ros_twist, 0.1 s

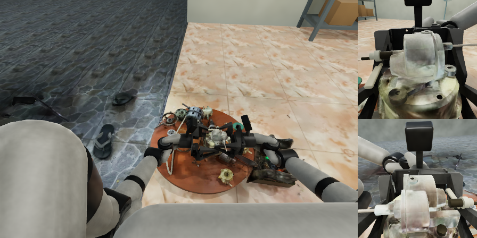R 468 -82 208, 6 100 -1, 100 -6 -7, 79. L 469 -78 188, -5 -100 1, -100 5 5, 89. Base. Camera 65 58 744, 69 0 -73, 0 -100 -1

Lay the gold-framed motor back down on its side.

right_twist: {linear: {x: 0.008, y: 0.011, z: 0.024}, angular: {x: 0.03, y: -0.07, z: 0.05}}
right_gripper: {position: 0.038}
left_twist: {linear: {x: 0.003, y: 0.094, z: -0.021}, angular: {x: 0.03, y: 0.08, z: 0.02}}
left_gripper: {position: 0.090}
cmd_vel: {linear: {x: 0.000, y: 0.000}, angular: {z: 0.00}}
